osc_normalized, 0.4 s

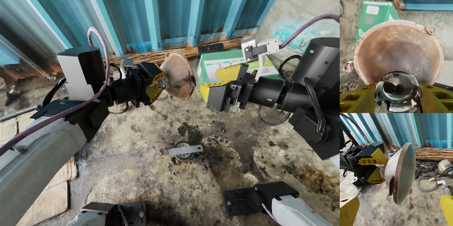R 291 -95 287, 58 78 -24, 69 -63 -35, 94. L 337 36 249, 43 -85 -32, 21 -25 95, 48. Camera 81 27 549, 45 -2 -89, -11 -99 -3

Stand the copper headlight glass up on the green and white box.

[0.005, 0.000, -0.001, 0.002, 0.003, 0.003, -1.00, 0.001, 0.000, -0.001, -0.001, 0.003, 0.004, 0.94]
